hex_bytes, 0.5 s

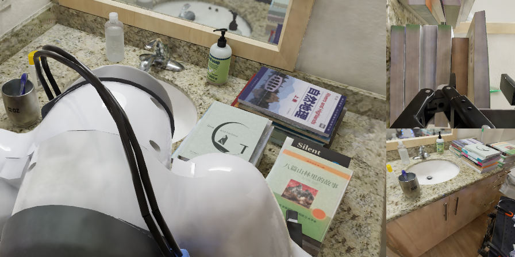R 240 686 474, 20 0 98, -1 -100 0, 60. Camera 813, 6 68 73, 100 -8 0

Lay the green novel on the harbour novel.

7FE7FF7FE800800800517
